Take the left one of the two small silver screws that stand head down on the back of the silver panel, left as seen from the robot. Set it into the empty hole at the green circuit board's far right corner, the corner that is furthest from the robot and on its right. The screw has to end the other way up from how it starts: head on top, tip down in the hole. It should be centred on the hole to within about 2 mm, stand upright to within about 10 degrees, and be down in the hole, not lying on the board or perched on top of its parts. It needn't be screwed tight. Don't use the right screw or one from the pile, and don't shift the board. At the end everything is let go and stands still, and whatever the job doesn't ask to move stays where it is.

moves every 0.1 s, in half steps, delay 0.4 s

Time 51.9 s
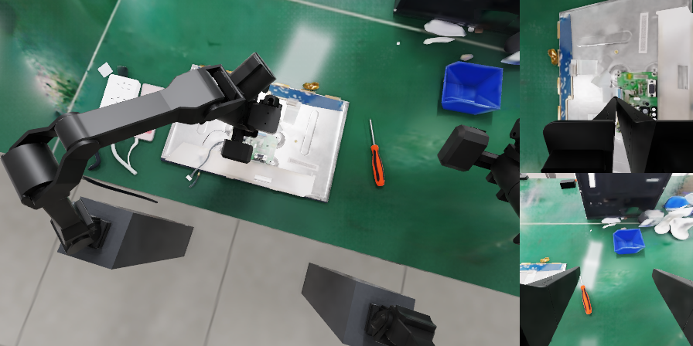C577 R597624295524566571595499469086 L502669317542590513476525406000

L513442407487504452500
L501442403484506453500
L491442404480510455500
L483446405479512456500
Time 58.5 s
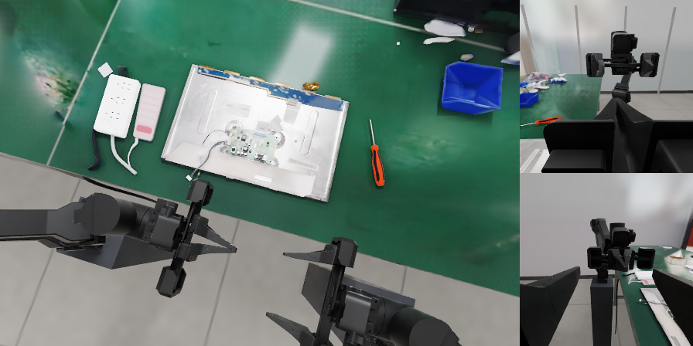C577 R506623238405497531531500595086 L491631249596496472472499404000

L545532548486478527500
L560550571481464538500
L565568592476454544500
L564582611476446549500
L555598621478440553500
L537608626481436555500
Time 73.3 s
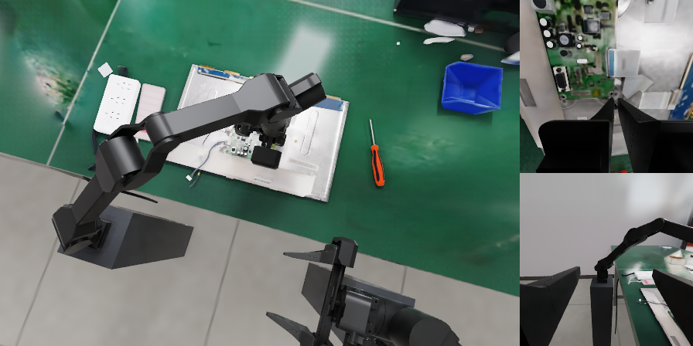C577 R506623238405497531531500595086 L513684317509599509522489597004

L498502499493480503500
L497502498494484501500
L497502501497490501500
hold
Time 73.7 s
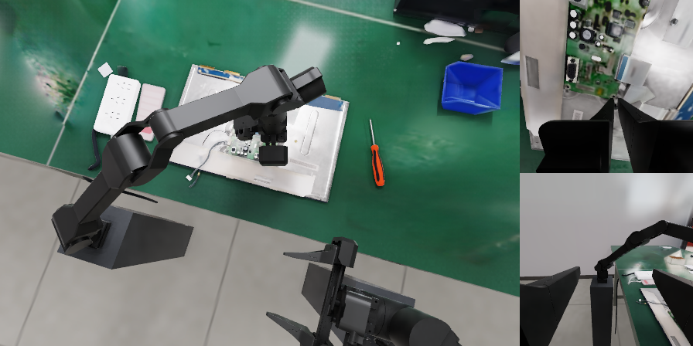C577 R506623238405497531531500595086 L512683317506600503500497600004

hold
hold
hold
hold
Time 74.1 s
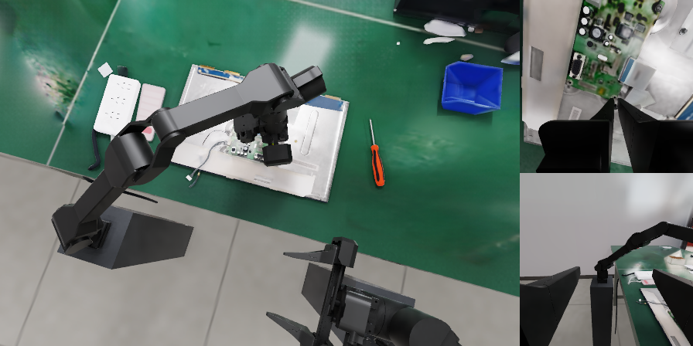C577 R506623238405497531531500595086 L511683317505600500489500599004

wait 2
L500502500
L501508498
L502510501499500502500
L502510501
L502510501501500503500
L503506499
L502506501
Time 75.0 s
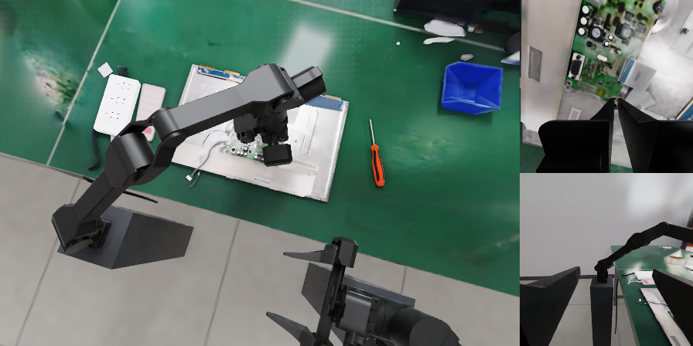C577 R506623238405497531531500595086 L511684317505600500489501599004

L500506500
L500510500
L500508500
hold
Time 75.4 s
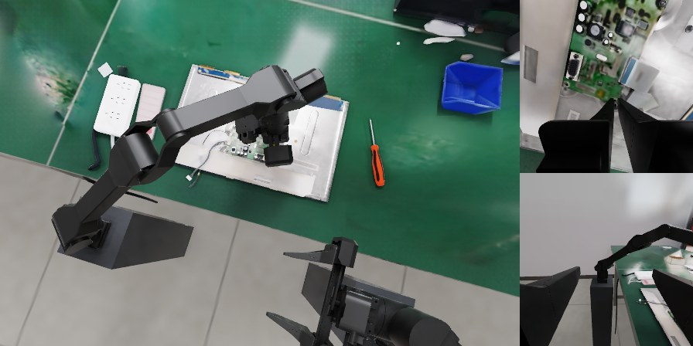C577 R506623238405497531531500595086 L512686317504600500489501599004

hold
hold
hold
L500502500
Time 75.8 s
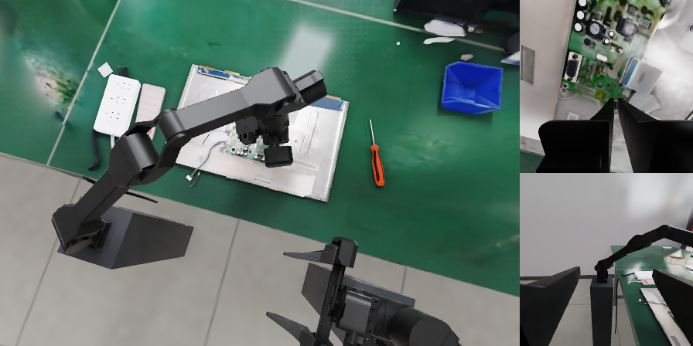C577 R506623238405497531531500595086 L512687317504600500489501599004

L499504502
hold
hold
hold
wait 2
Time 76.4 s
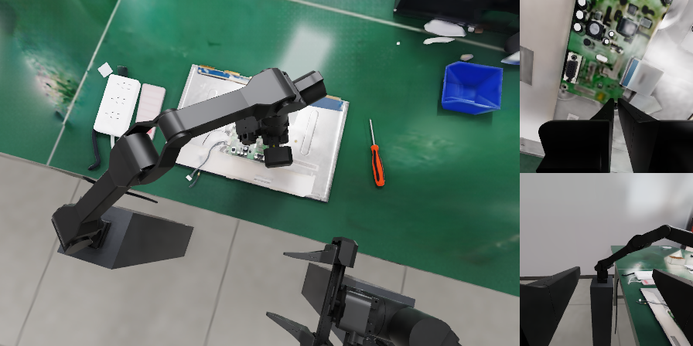C577 R506623238405497531531500595086 L512688317504600500489501599004

hold
hold
hold
hold
hold
L500502500
hold
L500504500
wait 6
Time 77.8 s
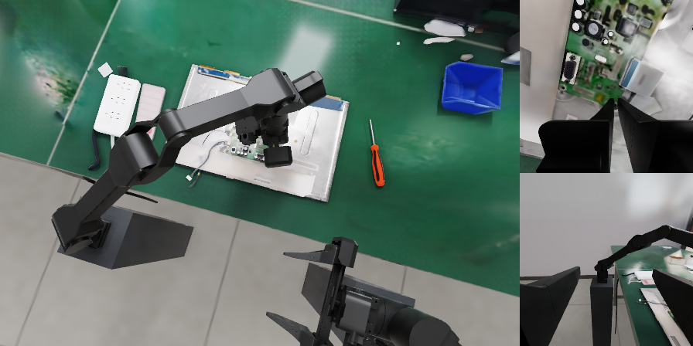C577 R506623238405497531531500595086 L512688317504600500489501599004

hold
hold
L500502500
L502502501
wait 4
L498502499
L496502499
hold
hold
hold
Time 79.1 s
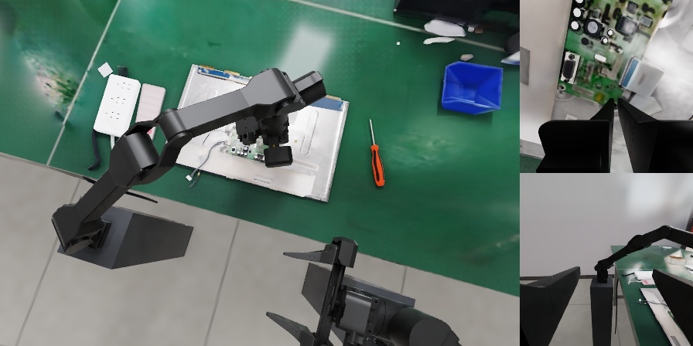C577 R506623238405497531531500595086 L512688317504600500489500599004

hold
L500502500499500502514
L500500500499500502510
hold
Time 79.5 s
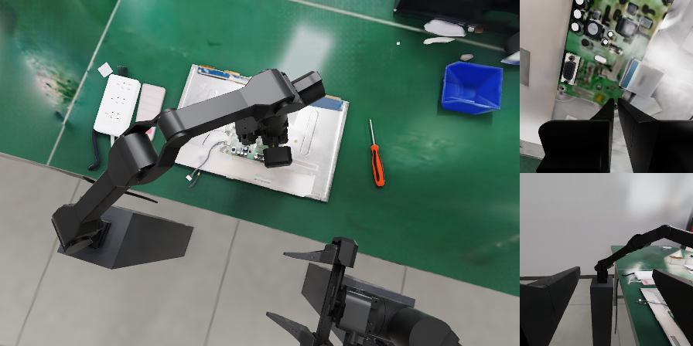C577 R506623238405497531531500595086 L511689317504600500489500599004

hold
hold
hold
hold
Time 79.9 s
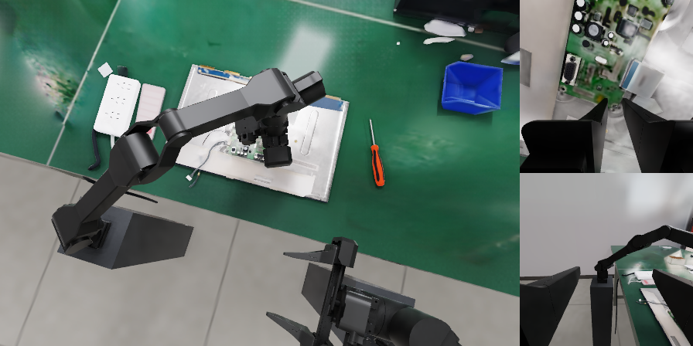C577 R506623238405497531531500595086 L511689318503600500489501599014

hold
L498488499
L493478495
L493470495
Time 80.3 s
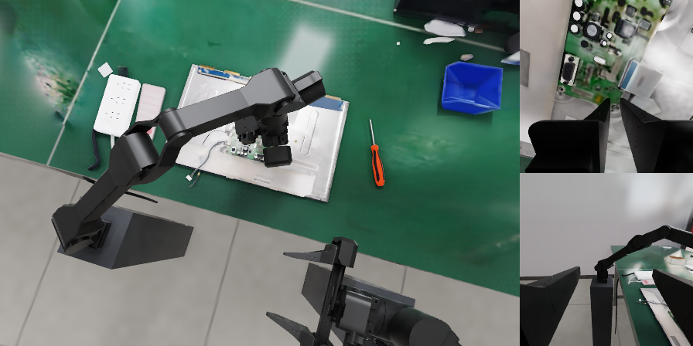C577 R506623238405497531531500595086 L511689318503600500489500599012

L493468495
L492468497
L495478497
L498488499
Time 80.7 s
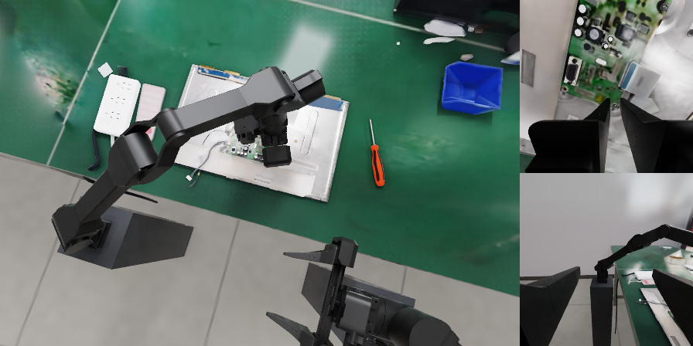C577 R506623238405497531531500595086 L510686317503600500489501599012

hold
hold
hold
hold
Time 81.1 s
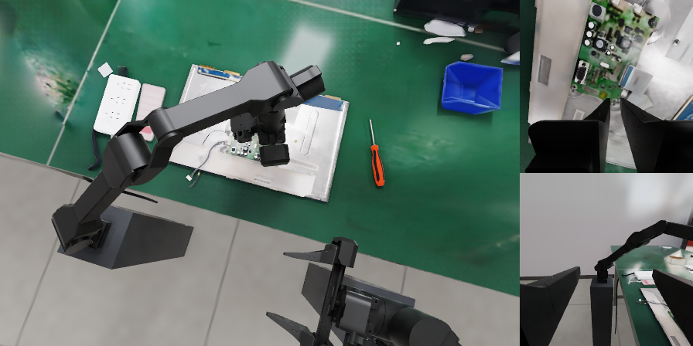C577 R506623238405497531531500595086 L509682316503600500489501599012

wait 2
L492496504501498498500
L469486517500490500500
L439474531500482500500
L414466540500476500500
L395466539500472500500
L389470530500470500500
L397476519500474500500
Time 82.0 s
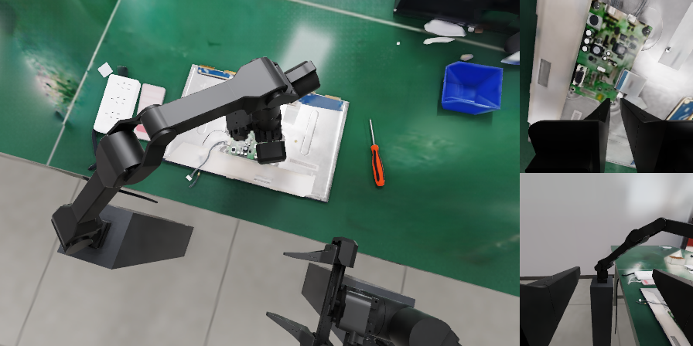C577 R506623238405497531531500595086 L505679318503600500485500599012

L415484509500478500500
L448490505500486500500
L479496502
L496500499
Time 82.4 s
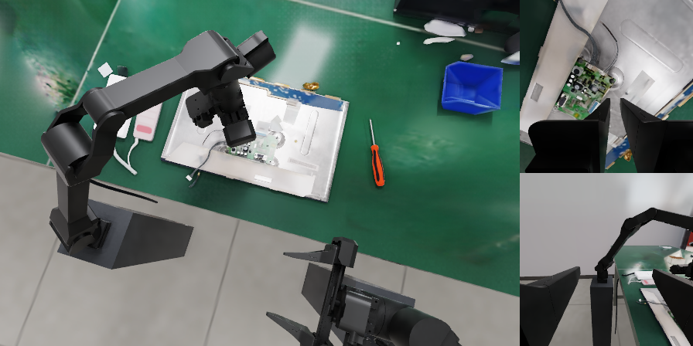C577 R506623238405497531531500595086 L485672325503600501467501594012

hold
hold
hold
L507502500500502500500
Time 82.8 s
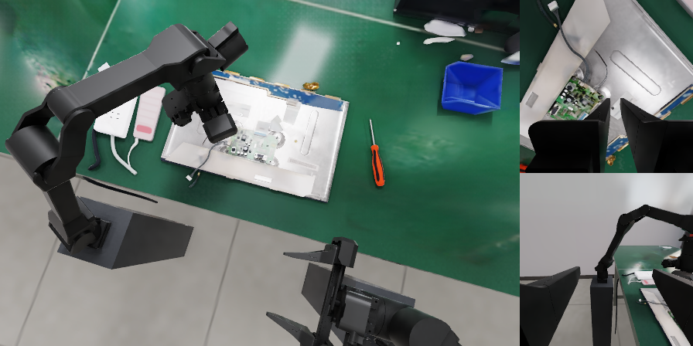C577 R506623238405497531531500595086 L476670326503600501459501591012

L534506500500508500500
L566514500500514500500
L591522495500520500500
L607530487500524500500
L611538477500526500500
L605544468500526500500
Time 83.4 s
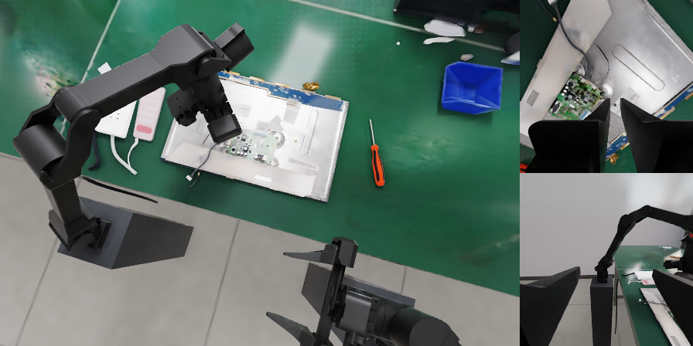C577 R506623238405497531531500595086 L480671326504600501462500592012

L590544465500524500500
L571536469500518500500
L540524477500510500500
L516510491
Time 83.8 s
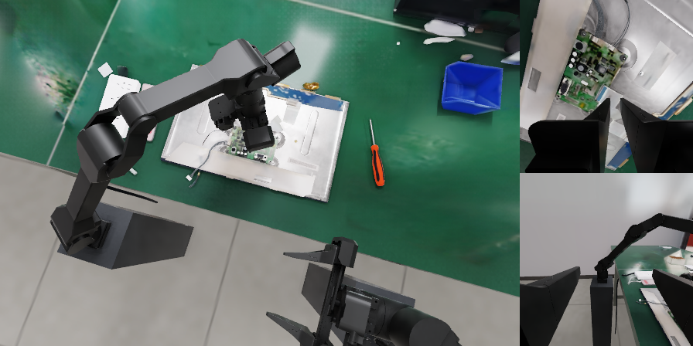C577 R506623238405497531531500595086 L498677324503600500475500597012

L503502499
hold
hold
hold
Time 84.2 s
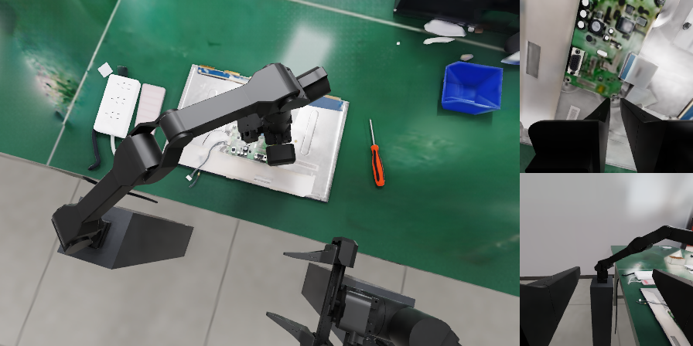C577 R506623238405497531531500595086 L513685317503600500488501599012

hold
L500504500500502500495
L501510498500502500495
L500510500500500500495
L500510500
L499506502
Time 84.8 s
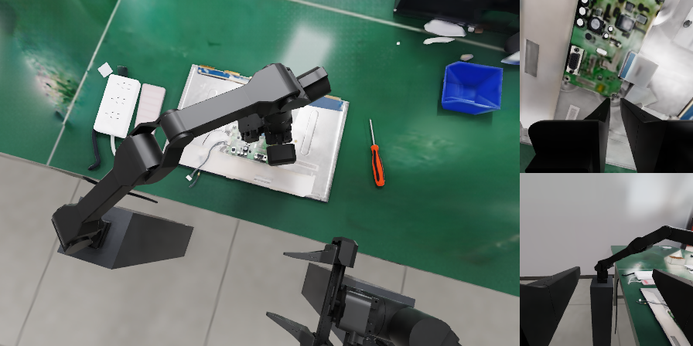C577 R506623238405497531531500595086 L513685318504600500489501599010

L498506499
L500506500
L500506500
L500506500
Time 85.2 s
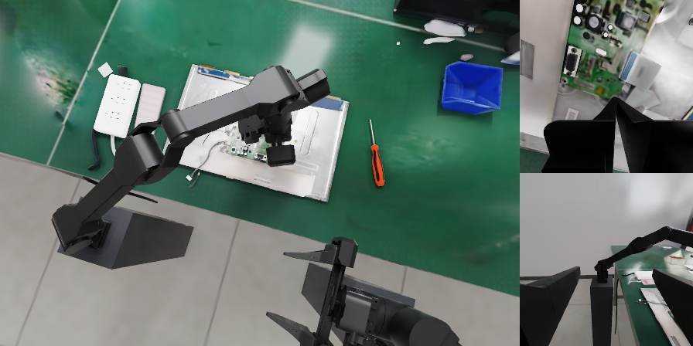C577 R506623238405497531531500595086 L513687318504600500489501599000

L498508499
L498504499
hold
hold
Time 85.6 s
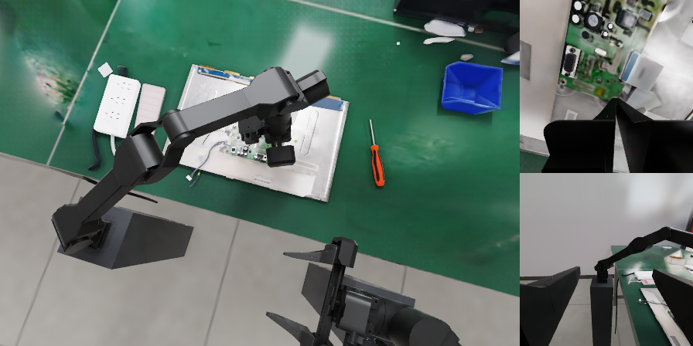C577 R506623238405497531531500595086 L513688318504600500489501599000

hold
hold
hold
hold
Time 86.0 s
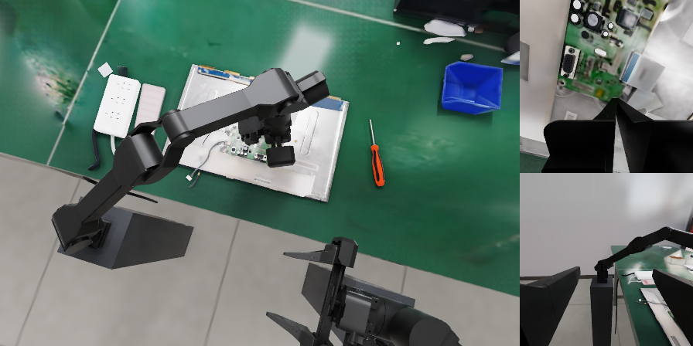C577 R506623238405497531531500595086 L513688317504600500489500599000

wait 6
L500502500
L499502502
hold
hold
hold
hold
L498492499
L500480500
L498472499
L495468497
L493468495
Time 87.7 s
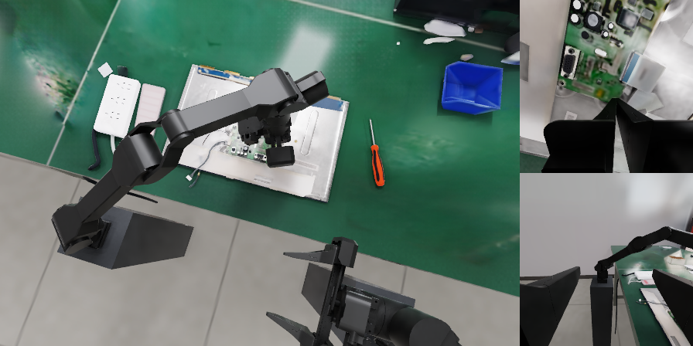C577 R506623238405497531531500595086 L513688317504600500489501599000

L495476497
L500486500
L502494501
L502494501
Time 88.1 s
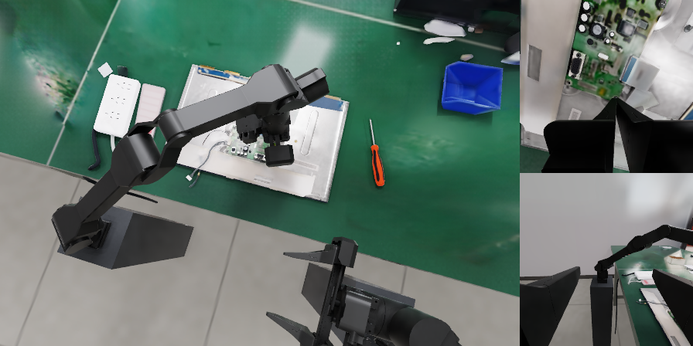C577 R506623238405497531531500595086 L512685317503600499489501599000

L502496501
L502496501
L502496501
hold
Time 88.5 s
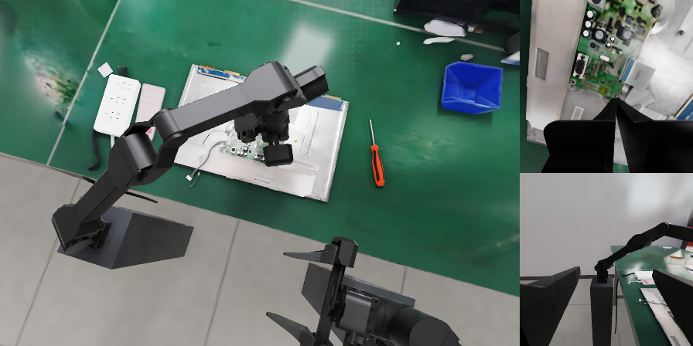C577 R506623238405497531531500595086 L511682317503600499489501599000

hold
hold
hold
L489494502500498500540
L478490504500494500540
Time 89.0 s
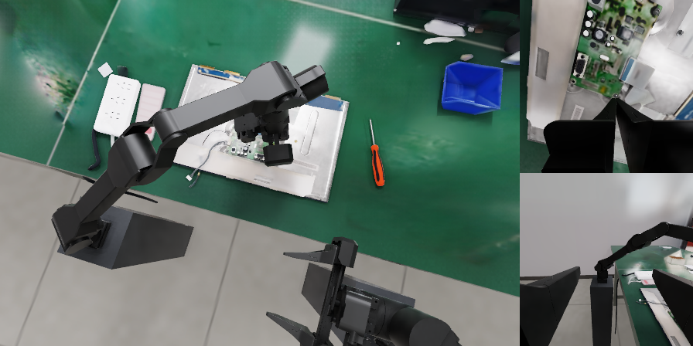C577 R506623238405497531531500595086 L511682317504600500489501599000

L474490506500492500540
L474490506500492500540
L474488506500494500538
L473490508500494500524
L479492505500494500500
L479494505500494500500
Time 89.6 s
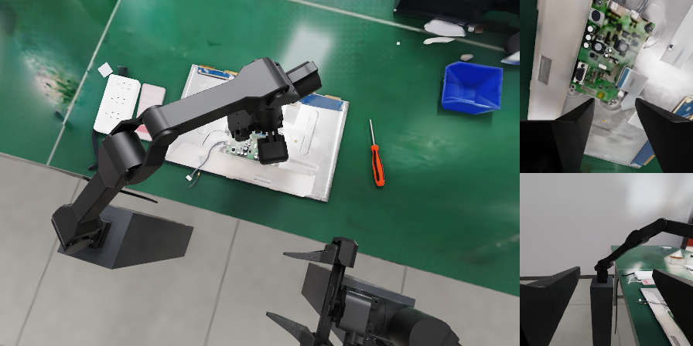C577 R506623238405497531531500595086 L507680317504600500486501599055

L475494505499494502500
L471492507499494502500
L473492508500492500500
L473492508500492500500
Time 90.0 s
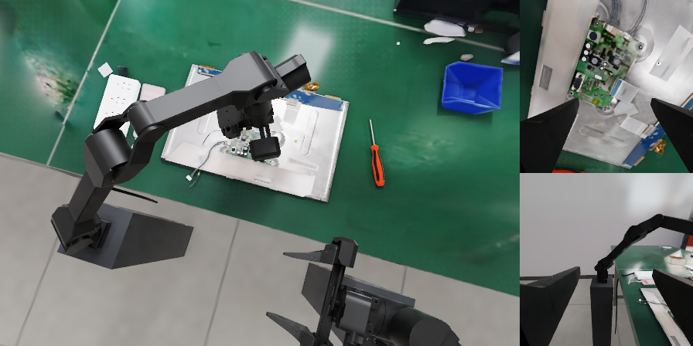C577 R506623238405497531531500595086 L503678319504600500482501598087

L473494508500492500500
L478494504
L478496504500494500500
L475494507500494500500
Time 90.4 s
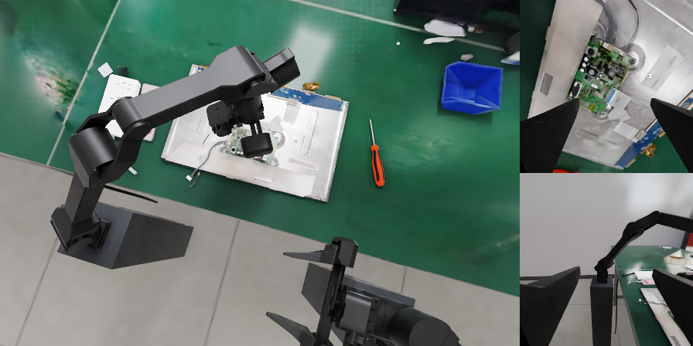C577 R506623238405497531531500595086 L497676320504600500477501597086

L473494508500494500500
L472494509500494500500
L474496506500492500500
L475496507502494501500
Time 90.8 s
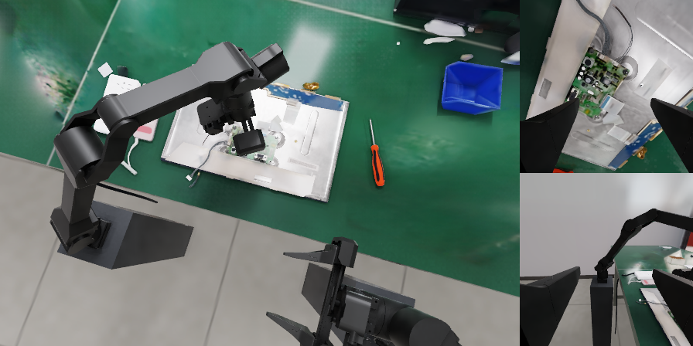C577 R506623238405497531531500595086 L493674321504600500473501596086

L478494507500494500500
L488498504
L488498504
L486498503500498500500
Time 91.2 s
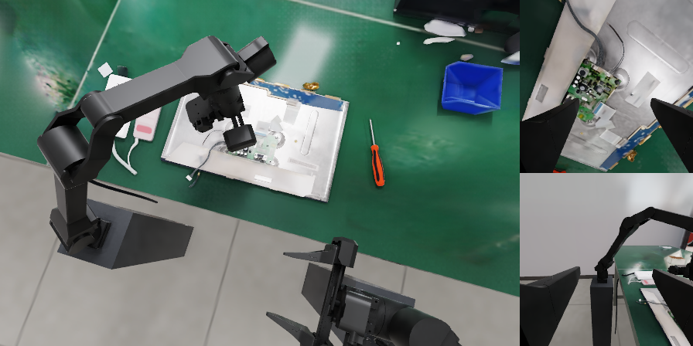C577 R506623238405497531531500595086 L487673323504600500468501595086

L484496506500496500500
L485498504500496500500
L488498504
L488500504499496502500
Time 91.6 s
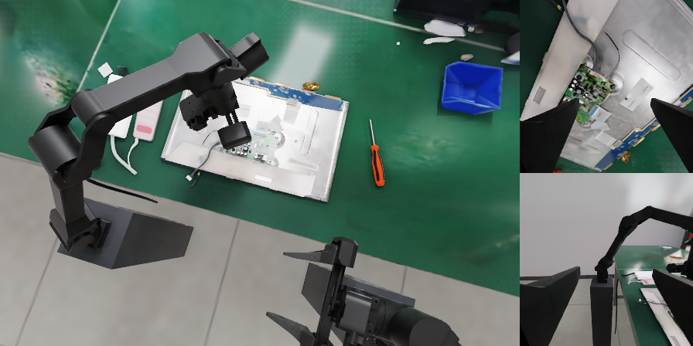C577 R506623238405497531531500595086 L484672324504600501466501594086

L489500502
L491498503
L491498503502498501500
L491500503
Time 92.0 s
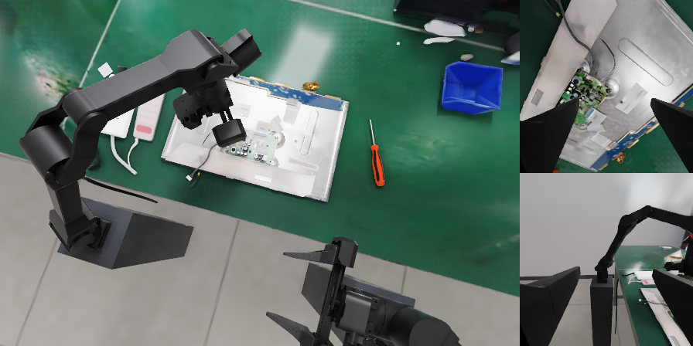C577 R506623238405497531531500595086 L481672325504600501464501593086

L492500502500496500500
L491500503
L491498503
L492498502
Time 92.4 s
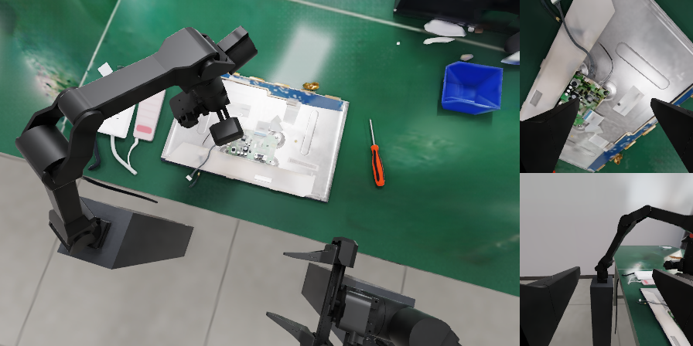C577 R506623238405497531531500595086 L479671325503600501462501593086

L492500502500498500500
L492500502
L491500503500496500500
L492500502
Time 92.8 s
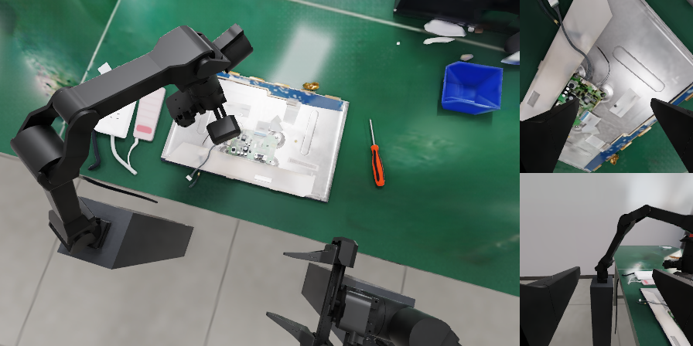C577 R506623238405497531531500595086 L478671326503600501460500592086

hold
hold
hold
hold
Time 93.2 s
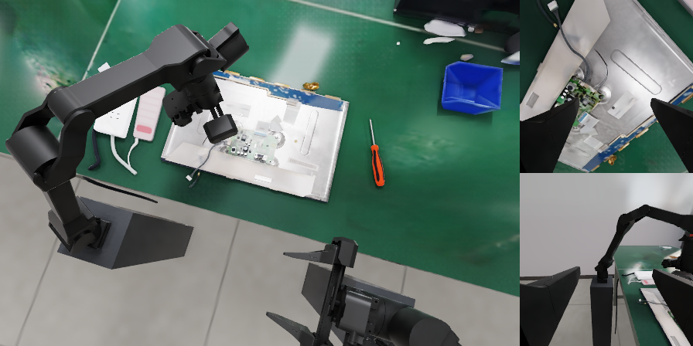C577 R506623238405497531531500595086 L476670326503600501459500591086

hold
hold
hold
hold
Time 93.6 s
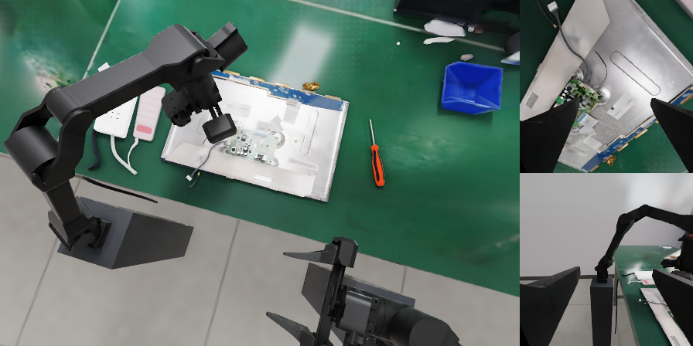C577 R506623238405497531531500595086 L476670326503600501459500591086

hold
hold
hold
hold
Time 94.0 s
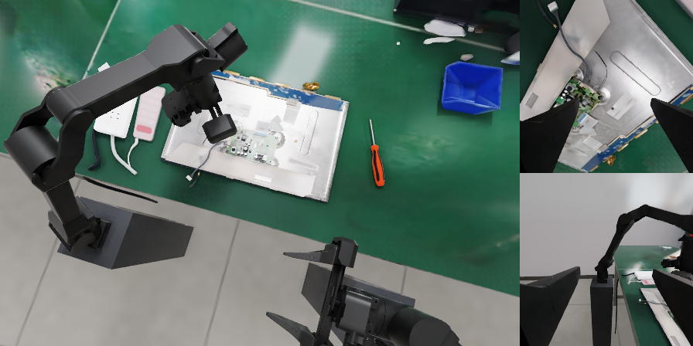C577 R506623238405497531531500595086 L476670326503600501459500591086

hold
hold
hold
hold
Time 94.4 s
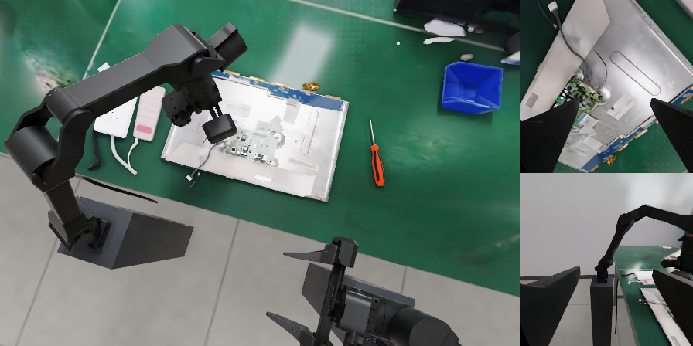C577 R506623238405497531531500595086 L476670326503600501459500591086

done
